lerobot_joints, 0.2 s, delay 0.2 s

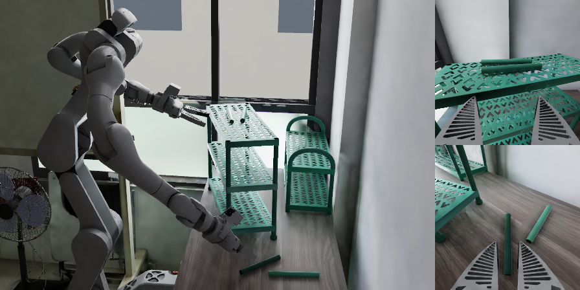R joints -30 -62 -67 -80 51 0 12, 504 -245 75, 55 45 -71, 63 -77 0, 41. L joints 141 -5 -9 -159 -5 -2 -7, 287 263 420, 93 0 -36, -1 -100 -3, 118. Camera 538 -1770 1049, -9 94 -34, 100 10 0
{"right_j1.pos": -30.0, "right_j2.pos": -61.6, "right_j3.pos": -67.0, "right_j4.pos": -79.8, "right_j5.pos": 50.7, "right_j6.pos": 0.5, "right_j7.pos": 12.1, "right_grip.pos": 35, "left_j1.pos": 141.2, "left_j2.pos": -4.8, "left_j3.pos": -8.6, "left_j4.pos": -158.7, "left_j5.pos": -5.1, "left_j6.pos": -1.6, "left_j7.pos": -7.1, "left_grip.pos": 99}

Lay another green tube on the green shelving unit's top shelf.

{"right_j1.pos": -29.0, "right_j2.pos": -57.8, "right_j3.pos": -67.1, "right_j4.pos": -75.2, "right_j5.pos": 49.7, "right_j6.pos": 0.7, "right_j7.pos": 13.0, "right_grip.pos": 35, "left_j1.pos": 141.2, "left_j2.pos": -4.8, "left_j3.pos": -8.6, "left_j4.pos": -158.7, "left_j5.pos": -5.1, "left_j6.pos": -1.6, "left_j7.pos": -7.1, "left_grip.pos": 99}
